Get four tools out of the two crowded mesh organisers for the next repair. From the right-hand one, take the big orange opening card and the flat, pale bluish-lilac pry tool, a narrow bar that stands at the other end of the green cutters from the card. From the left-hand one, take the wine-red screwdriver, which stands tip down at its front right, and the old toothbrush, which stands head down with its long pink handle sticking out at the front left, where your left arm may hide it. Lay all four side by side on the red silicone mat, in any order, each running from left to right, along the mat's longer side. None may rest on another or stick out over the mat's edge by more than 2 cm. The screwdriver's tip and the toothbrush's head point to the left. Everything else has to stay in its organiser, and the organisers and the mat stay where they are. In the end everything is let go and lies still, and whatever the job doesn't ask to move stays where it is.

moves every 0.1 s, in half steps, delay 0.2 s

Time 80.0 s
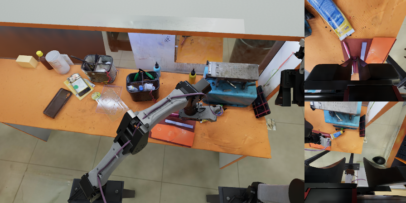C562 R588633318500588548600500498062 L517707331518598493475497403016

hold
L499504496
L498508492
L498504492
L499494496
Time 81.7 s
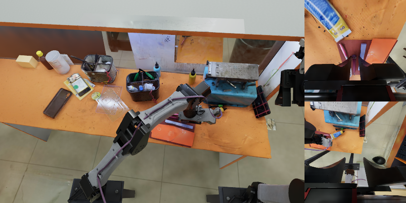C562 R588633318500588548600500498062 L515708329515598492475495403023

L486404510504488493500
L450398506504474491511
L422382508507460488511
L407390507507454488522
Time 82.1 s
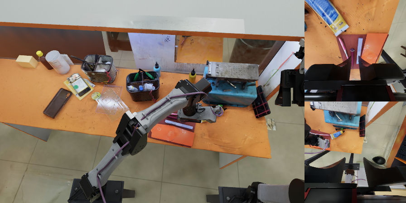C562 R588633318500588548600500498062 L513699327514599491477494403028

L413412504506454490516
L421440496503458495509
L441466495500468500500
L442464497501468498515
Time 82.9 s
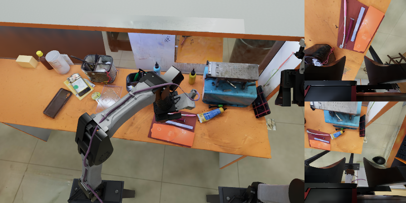C562 R588633318500588548600500498062 L488680326522598500512498401064

L434460497505468497506
L419458494505464497500
L436460501507470496500
L438460498507468496500
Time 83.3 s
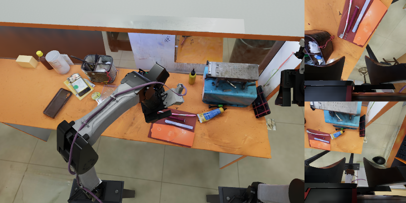C562 R588633318500588548600500498062 L477674325524597505526499403070

L433464493507466496500
L418464491505462497500
L436466497508470498500
L437468494508470498500
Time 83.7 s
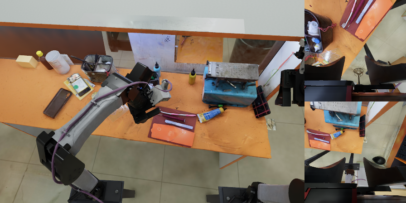C562 R588633318500588548600500498062 L467669323525596511540501408070

L436474488504470499500
L432474489504468499500
L439472492504472499500
L459482491502480500500
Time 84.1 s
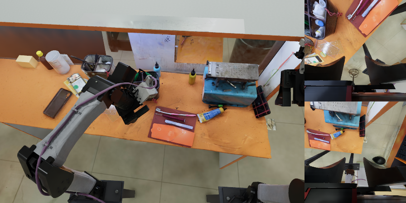C562 R588633318500588548600500498062 L457665322526595519552503414070

L465488492500482500500
L467490491499484502500
L467486491500482502500
L470486493500484500500
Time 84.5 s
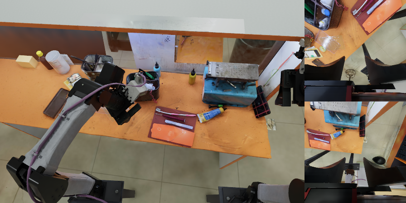C562 R588633318500588548600500498062 L452662321525594522558503418070

L471486492500486500500
L471490492500486502500
L475490491500486502500
L475490491500486500500
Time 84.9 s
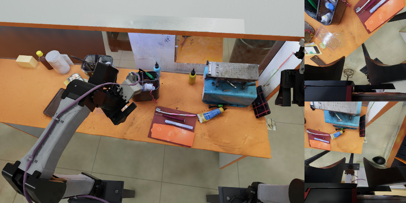C562 R588633318500588548600500498062 L449661321525594524562504421070

L478490493499488502500
L482494494499490502500
L489496496499492502500
L489496498499492502500
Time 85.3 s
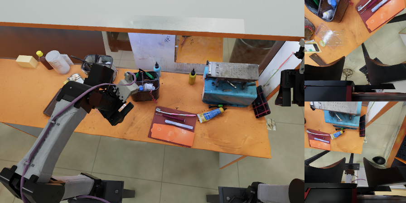C562 R588633318500588548600500498062 L447660320525594525564504423070

L489494498499492502500
L489494498499492502500
L492494500500494502500
L495494503
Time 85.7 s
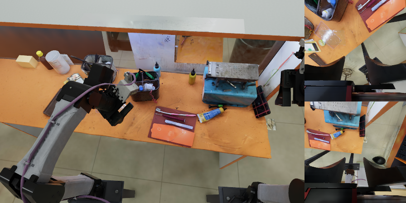C562 R588633318500588548600500498062 L446660319524594524565503424070

L497494503
L499494502
L500494502
L500494502
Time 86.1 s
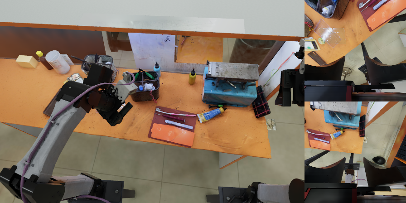C562 R588633318500588548600500498062 L445660319523594524566503425070

L500494502
L500494502
L502494501
L502496501
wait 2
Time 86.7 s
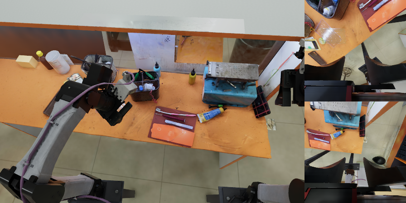C562 R588633318500588548600500498062 L445659319523594525566504425070

hold
hold
hold
hold
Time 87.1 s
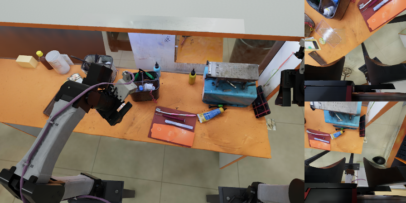C562 R588633318500588548600500498062 L445659320523594525566504425070

hold
hold
hold
hold
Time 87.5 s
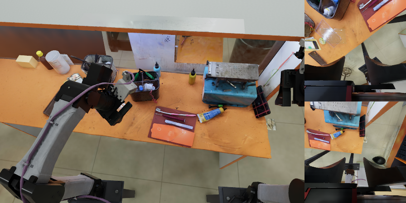C562 R588633318500588548600500498062 L445659320523594525566504425070

hold
hold
hold
hold
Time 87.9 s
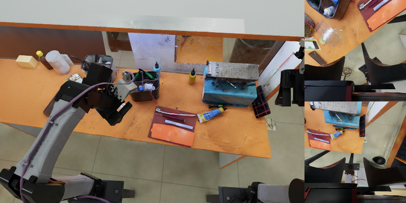C562 R588633318500588548600500498062 L445659320523594525566504425070

done
